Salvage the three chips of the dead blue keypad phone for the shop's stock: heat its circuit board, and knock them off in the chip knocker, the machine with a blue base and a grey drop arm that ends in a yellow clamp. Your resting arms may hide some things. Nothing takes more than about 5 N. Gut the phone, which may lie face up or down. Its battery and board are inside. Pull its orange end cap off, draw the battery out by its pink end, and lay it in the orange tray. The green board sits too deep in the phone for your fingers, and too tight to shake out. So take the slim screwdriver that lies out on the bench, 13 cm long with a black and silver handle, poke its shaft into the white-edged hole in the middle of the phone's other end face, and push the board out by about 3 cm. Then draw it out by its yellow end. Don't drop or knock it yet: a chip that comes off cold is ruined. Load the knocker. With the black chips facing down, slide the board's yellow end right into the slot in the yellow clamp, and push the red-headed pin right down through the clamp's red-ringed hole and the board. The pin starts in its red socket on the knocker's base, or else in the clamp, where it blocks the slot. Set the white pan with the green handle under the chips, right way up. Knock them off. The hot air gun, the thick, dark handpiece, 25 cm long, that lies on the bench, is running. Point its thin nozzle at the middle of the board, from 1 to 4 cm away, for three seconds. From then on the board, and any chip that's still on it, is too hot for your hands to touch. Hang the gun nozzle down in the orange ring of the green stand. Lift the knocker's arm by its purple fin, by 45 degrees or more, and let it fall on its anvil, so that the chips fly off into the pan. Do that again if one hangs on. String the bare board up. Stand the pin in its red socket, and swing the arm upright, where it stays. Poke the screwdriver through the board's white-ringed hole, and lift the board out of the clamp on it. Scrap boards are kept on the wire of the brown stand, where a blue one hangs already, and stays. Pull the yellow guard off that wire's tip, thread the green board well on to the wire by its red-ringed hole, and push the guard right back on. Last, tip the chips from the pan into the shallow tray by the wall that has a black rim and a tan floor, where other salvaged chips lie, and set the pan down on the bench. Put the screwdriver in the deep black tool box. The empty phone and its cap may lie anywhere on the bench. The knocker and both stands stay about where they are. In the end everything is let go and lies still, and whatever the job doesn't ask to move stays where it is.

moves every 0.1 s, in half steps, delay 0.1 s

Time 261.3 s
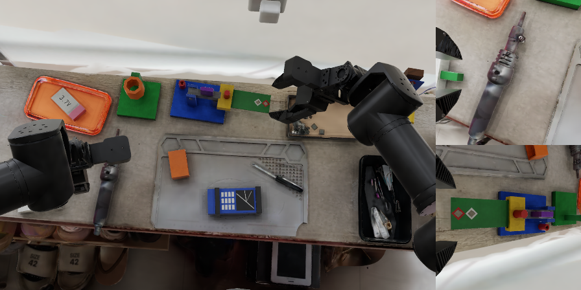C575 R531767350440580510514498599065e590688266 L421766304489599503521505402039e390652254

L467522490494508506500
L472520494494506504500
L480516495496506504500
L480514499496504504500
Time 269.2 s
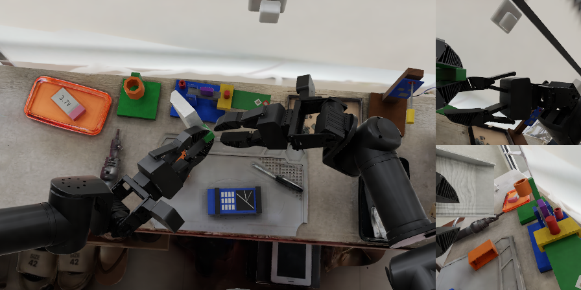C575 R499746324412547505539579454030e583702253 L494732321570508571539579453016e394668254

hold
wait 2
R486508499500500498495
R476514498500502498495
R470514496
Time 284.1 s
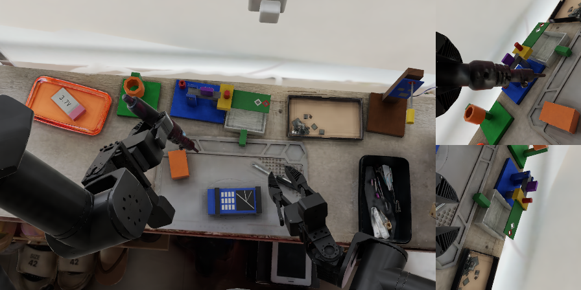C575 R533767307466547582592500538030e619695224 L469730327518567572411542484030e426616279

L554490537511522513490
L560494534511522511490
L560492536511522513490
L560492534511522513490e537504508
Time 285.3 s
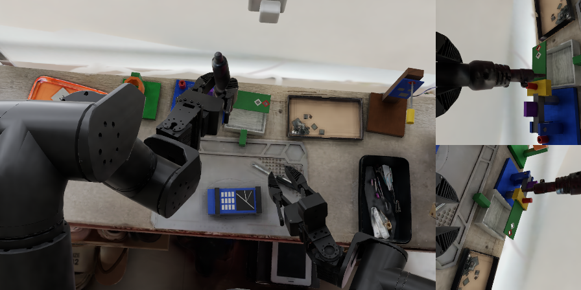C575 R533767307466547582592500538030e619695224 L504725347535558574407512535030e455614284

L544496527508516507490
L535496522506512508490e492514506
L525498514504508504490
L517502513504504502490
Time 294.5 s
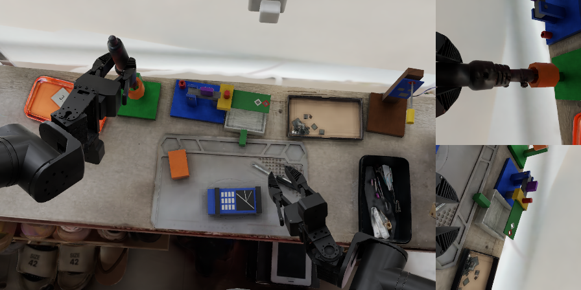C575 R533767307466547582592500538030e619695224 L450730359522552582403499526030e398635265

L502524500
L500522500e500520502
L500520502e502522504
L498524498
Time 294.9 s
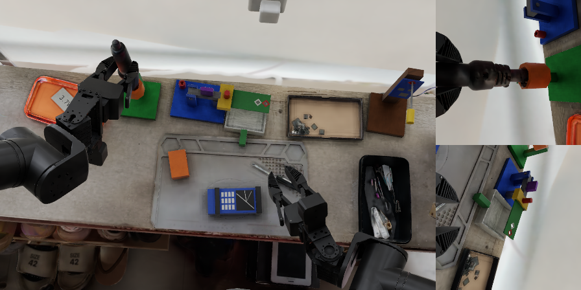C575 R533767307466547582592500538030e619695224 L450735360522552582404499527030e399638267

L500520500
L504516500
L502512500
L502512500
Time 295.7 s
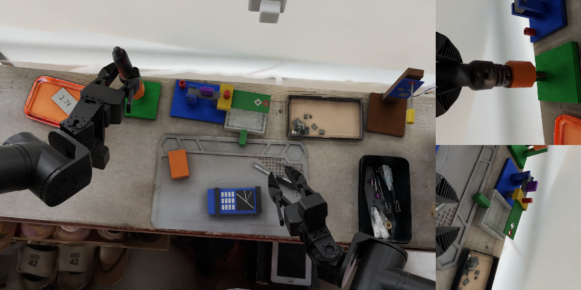C575 R533767307466547582592500538030e619695224 L450741359522552582404499526030e401643269

L500500500502500500525
L500500500502500500525
L500502500500500500523
L500502500500500502511
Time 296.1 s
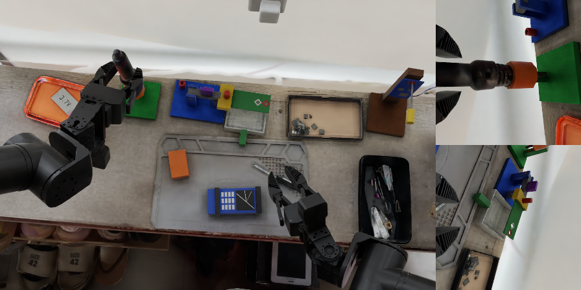C575 R533767307466547582592500538030e619695224 L450741360522552583404499526047e401643269

hold
hold
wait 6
L490476463
L479452423
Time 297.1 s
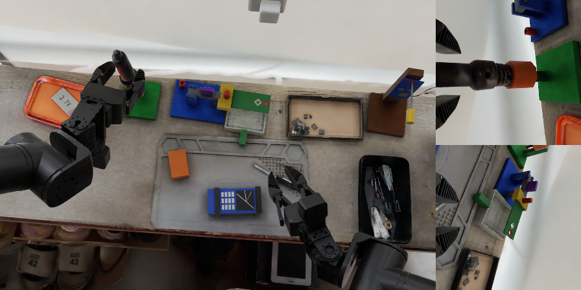C575 R533767307466547582592500538030e619695224 L450740358522552583404498527054e400642268

L510466433489492491500
L550490465481486483500
L577502483479486483500
L579510487479484483500
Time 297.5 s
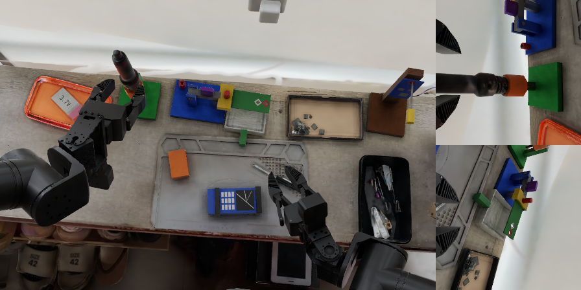C575 R533767307466547582592500538030e619695224 L453737348519558579402506519054e396638263

L562510490485490487500e519512521
L560510490485490487500
L561518488479484485500
L560510490483490489500
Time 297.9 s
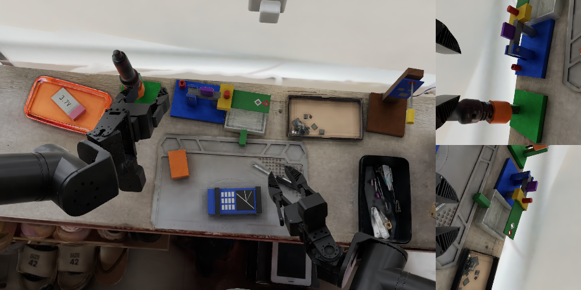C575 R533767307466547582592500538030e619695224 L465740346517566573402517507054e401640269

L560510490485490487500
L563514490481486485500
L556510492485488487500
L528500500486464467500
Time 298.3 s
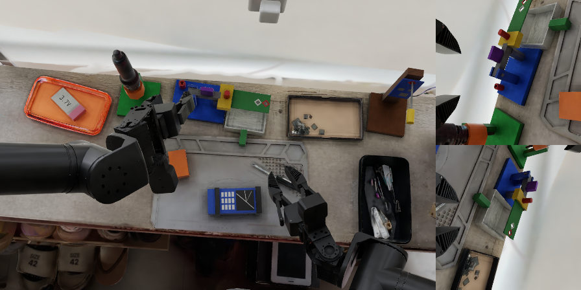C575 R533767307466547582592500538030e619695224 L477742343517573566404527496054e406643273

L504500500483438445500
L502500496482428435500
L504502494482426435500
L506500496482426435500
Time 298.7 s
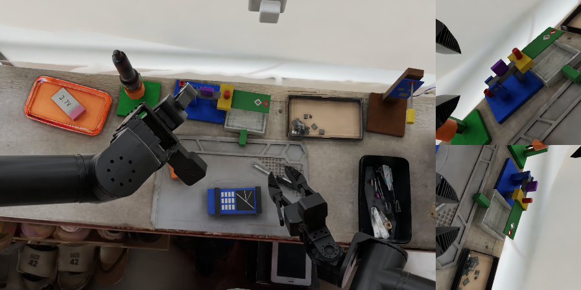C575 R533767307466547582592500538030e619695224 L478742344517574565431556454054e404654270

L506500496482428435500
L504500498482426435500
L504498498482426435500
L504498498484426433500
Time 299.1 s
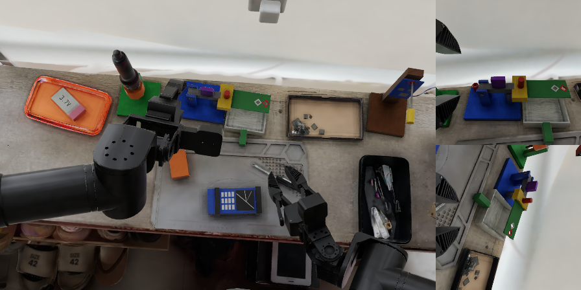C575 R533767307466547582592500538030e619695224 L479743344517575564494566425054e404670264

L504498500484426433500
L498502498480424433500
L496502500480424433500
L502512508493444448500
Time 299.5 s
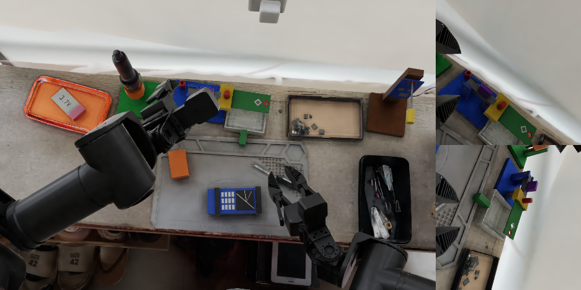C575 R533767307466547582592500538030e619695224 L480742344518574564560543433054e411692253

L513524515504464464500
L521530517510474473500e527536458
L523528517510474475500e528532462
L521530517508474475495
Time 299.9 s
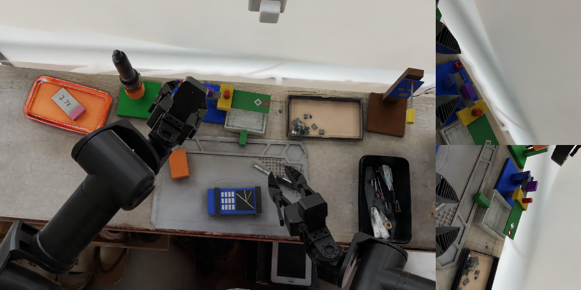C575 R533767307466547582592500538030e619695224 L483745347519567572585526454054e422706242

L527528516510474473495
L513518509505484484500
L510518505503488486500
L509510515509484483500
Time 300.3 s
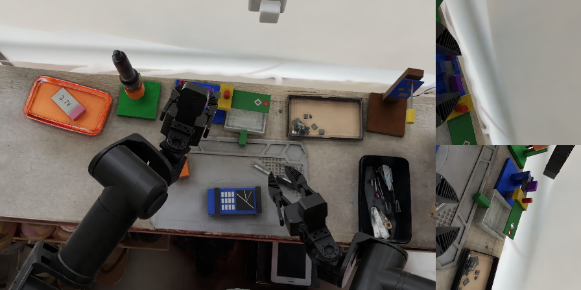C575 R533767307466547582592500538030e619695224 L488749350518560578593515467050e429711235

L515520509507484484500
L506514504501492492500
L504508506502494494500
L505504510505490492500
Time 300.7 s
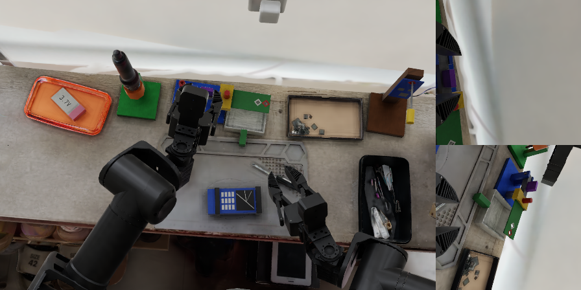C575 R533767307466547582592500538030e619695224 L490752352516555582597508475050e434713232

L508510507505490490500
L506512508503490490500e506502500
L506510508503490492500e502500506
L506506508504494494500
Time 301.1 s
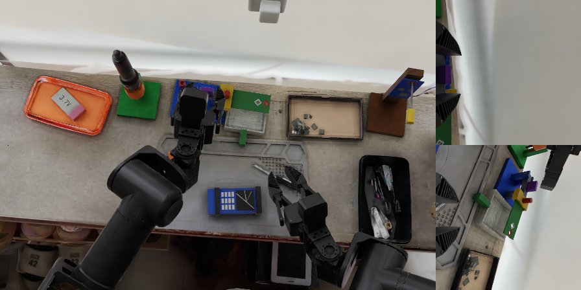C575 R533767307466547582592500538030e619695224 L492753353514551585598502483050e436714231

L502500506
hold
hold
hold
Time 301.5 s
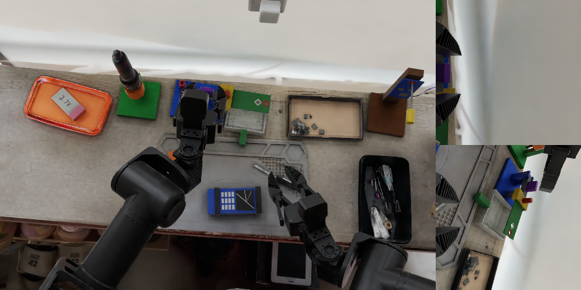C575 R533767307466547582592500538030e619695224 L492754354514550585599500484050e437714232

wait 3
L501514514500500500491
L502530528500500500491
L501540518498500502493
L500536506
L502522500e493496508
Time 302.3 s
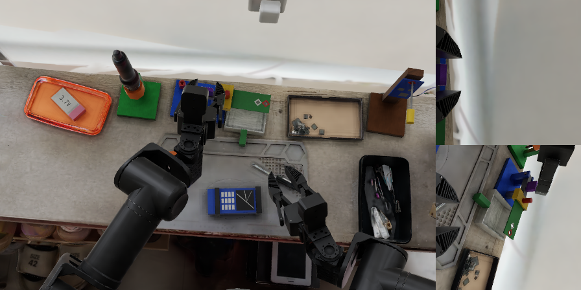C575 R533767307466547582592500538030e619695224 L492759358514550585599500484042e438714234

L502508498e489496509
hold
hold
L500500500500500500460
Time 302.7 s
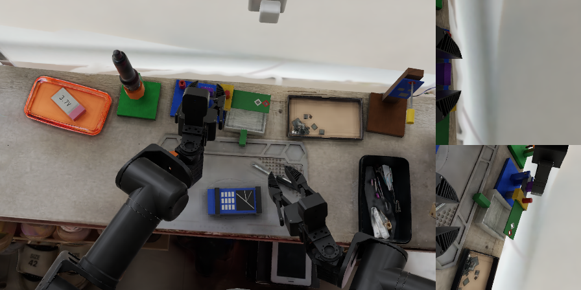C575 R533767307466547582592500538030e619695224 L492761358514551585599500484042e438714235

L500500500500500500460
L500500500502500500467
L500500500502500500471
L500500500500500500471
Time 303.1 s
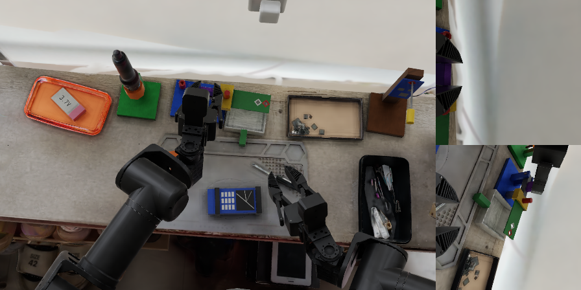C575 R533767307466547582592500538030e619695224 L492761358513550585599500484030e438714235

L500500500500500500471
L496496500497500484490
L490492501496500468490
L486490501494500462490
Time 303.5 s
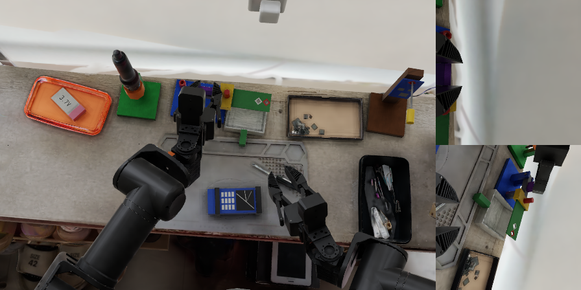C575 R533767307466547582592500538030e619695224 L492761358517550585598493484030e437714234

L484490501494500462490
L484492501494500462490e475496492
L482492501494498462490e475494492
L482494501494500462490
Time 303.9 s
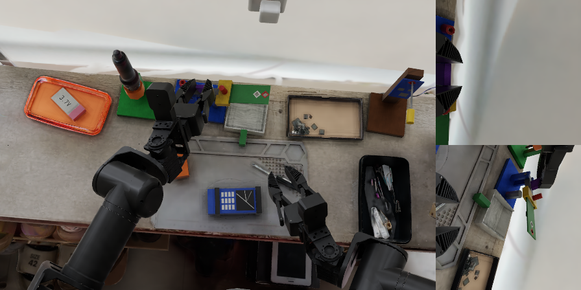C575 R533767307466547582592500538030e619695224 L489759358531547582593465485030e433713232

L482494501496500462490
L482496503496498462490
L480498503494498462490
L480498503493498460490
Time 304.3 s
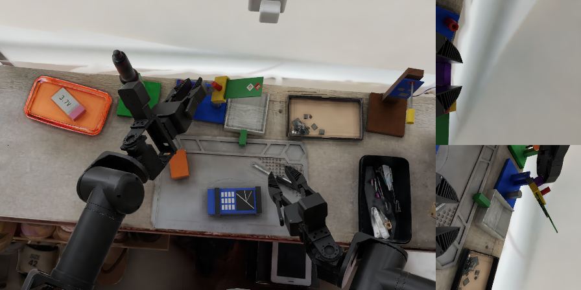C575 R533767307466547582592500538030e619695224 L486757359543540581580441487030e431713230

L480500503493498460490
L488500501497498478490e490496505
L490502501497500482490e490496507
L488502503496502474490
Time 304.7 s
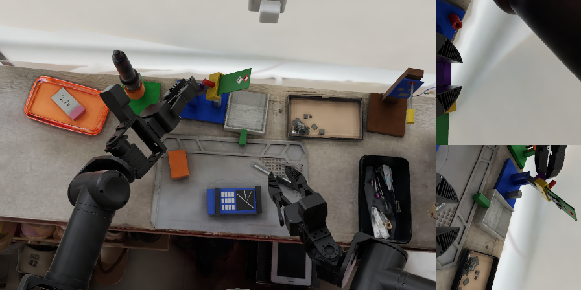C575 R533767307466547582592500538030e619695224 L483757359551533580565425490030e430713230

L488502503496500476490
L488502503494498476490
L486502503494498472490
L488504505496500476490
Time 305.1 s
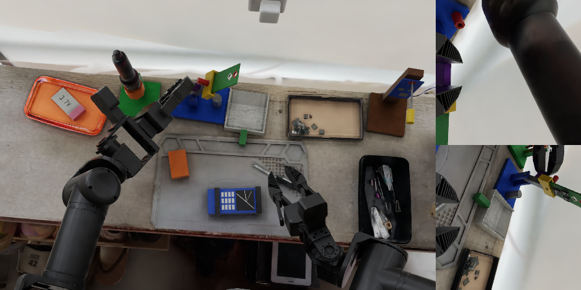C575 R533767307466547582592500538030e619695224 L481758359556525579550414492030e430712232

L494502504497500488490
hold
hold
hold
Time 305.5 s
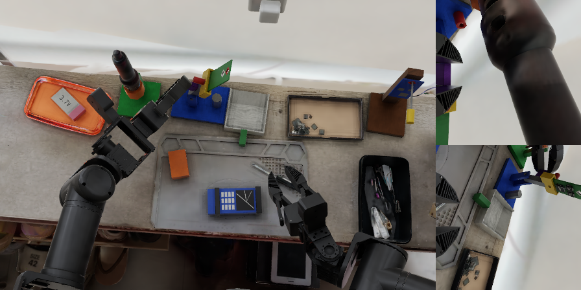C575 R533767307466547582592500538030e619695224 L480758359559522578543410493030e430712233

hold
L500500502500498500526
L500500500500500500526
L500500500500500500523
L498500498500500500511
hold
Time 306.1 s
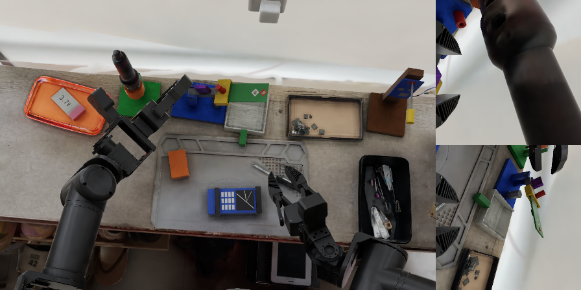C575 R533767307466547582592500538030e619695224 L480758360558522578543410493053e430712233

hold
hold
hold
hold
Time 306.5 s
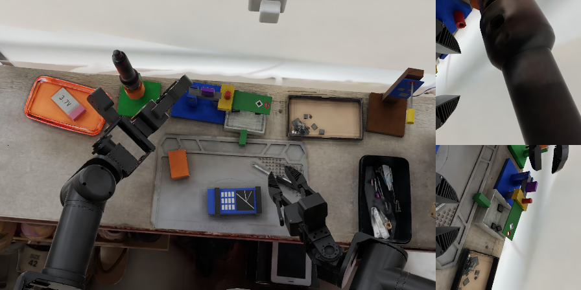C575 R533767307466547582592500538030e619694224 L480758360558522578543410493054e430712233

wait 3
R526486506496508500500 L506494500501498510495
R553472513494514498500 L514486497501496520495
R563462518494516498500 L522480493501496522500
R561460516496516500500 L523482491501496522493
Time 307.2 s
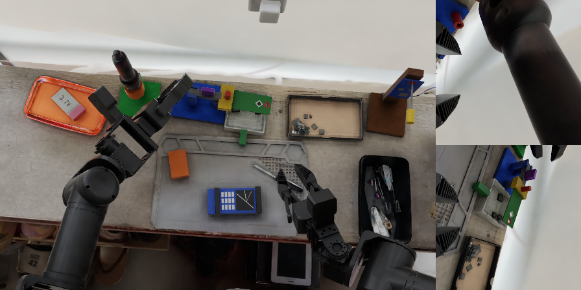C575 R540764309472550582595501532030e622691224 L480756360554527580552415495051e430713231

R561460516496518500500 L523484491501496522494
R561464516494518498500 L526482492499496520495
R559462516494516498500 L526486492499496520494
R563460518496516500500 L526486492501496522495e498500498
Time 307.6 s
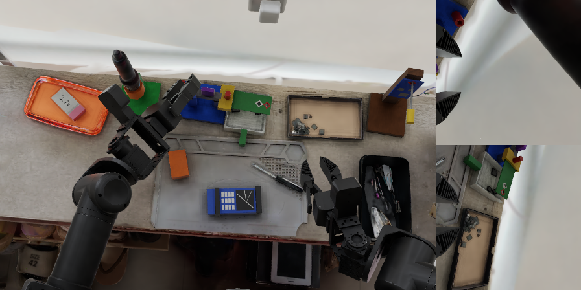C575 R553757311483554583598501520030e628684223 L483754358545536582565424498045e431714228

R561462518496516500500 L528490492501496522500e498498502
R561462518494518498500 L528494492501496522500
R561460518494518498500 L528492496501496522500
R561460518496516500500 L528492496501496522500
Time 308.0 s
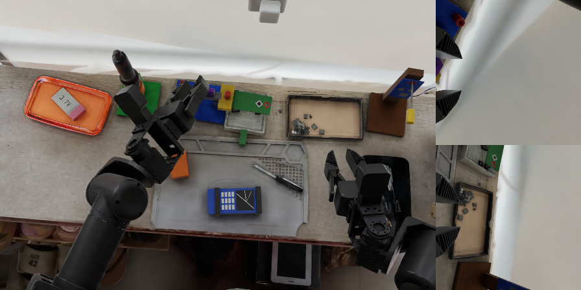C575 R566750315493558581600502507030e633676222 L487753357535543583577436501041e431714228

R563462518496516500500 L528492496501496522495
R563460518496518498500 L528496496501496522495
R561460518496518498500 L530496496501498522500e507498520
R559462518494516498500 L530496496501496522500e506496524
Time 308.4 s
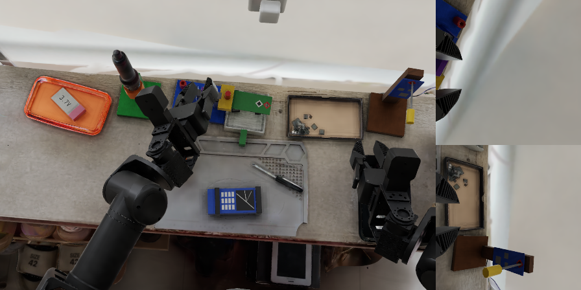C575 R579743318503561579600501495030e637669222 L491753356524548585586450504037e435715229

R563462520494516498500 L528496496501496522500
R561462520496514498500 L530498496501498522500
R560474526498508500500 L528500496499498522500
R554486533500504500500 L524500496499496520500
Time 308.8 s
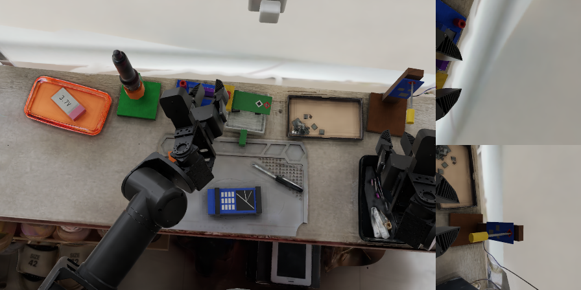C575 R591737321511564576599501485030e639662221 L495753355513551585593464507037e437714232

R552494531 L522498499501496516500
R540496524 L520500499501498512500e504494524
R527496516 L514500499501500508500e494492524
R512496507 L516498499501498516495
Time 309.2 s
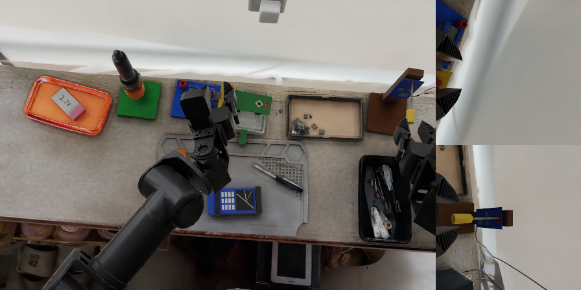C575 R599735326512564576599501483030e640658221 L498753354505552585596474510037e441714236

R504498502 L520502497499496522495
L530500496501498520500
L516498501501498512500
L514500499501498512500e504490526
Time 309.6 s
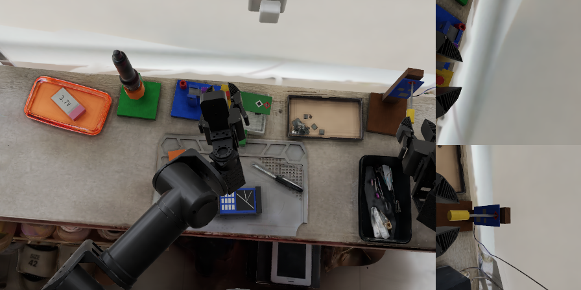C575 R600735327513564576599500483030e640658221 L501754353496552586598486513032e444713239

L514498499501498514500e504488532
L520498499501500516500
L518498499499498516500
L518498499501498512500
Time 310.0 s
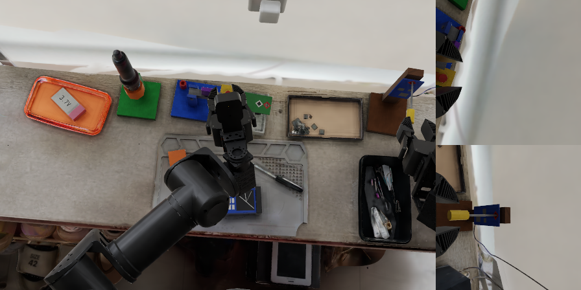C575 R600735327513564576599500483030e640658221 L503754352489551585599496515032e446712243

L510498501500500506500
L504500502e497494514
L502498504e495494512
L500496504
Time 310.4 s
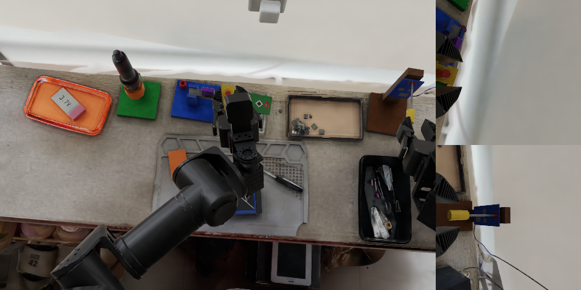C575 R600735327513564576599500483030e640658221 L504754352486551585599500516032e448712245

hold
hold
L501512508502500500491
L499520514502500500491
L497524514500500500493
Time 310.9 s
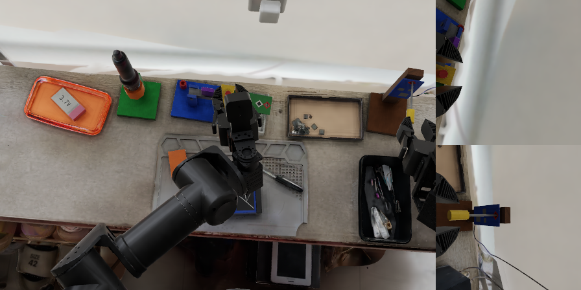C575 R600735327513564576599500483030e640658221 L504755353486550585599500516028e448711246

L499516512e501490520
L501510508e497490520
L498508506
L498512502
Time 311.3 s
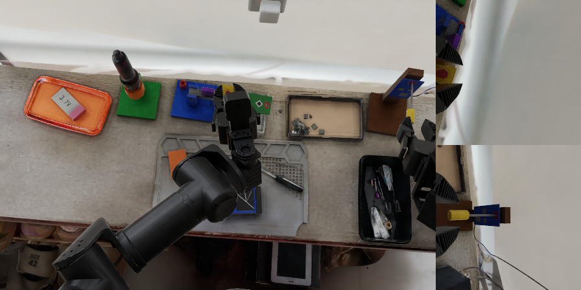C575 R600735327513564576599500483030e640658221 L504759355487550585599500516024e448710248

L500516500
L504516500
L504514498e499494514
L502508498e497492512
